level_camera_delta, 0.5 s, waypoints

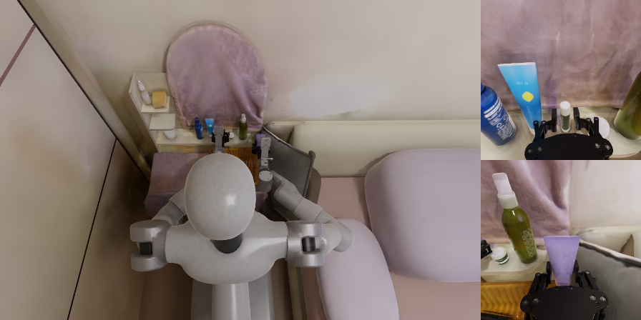R 114 1079 714, -3 26 96, 100 0 3, 34. L -85 1097 791, 0 26 97, 100 -1 1, 28. Camera 1141, 1 87 50, 100 -2 0

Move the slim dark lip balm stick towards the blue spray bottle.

R500500500500500500485 L500499503500500501475
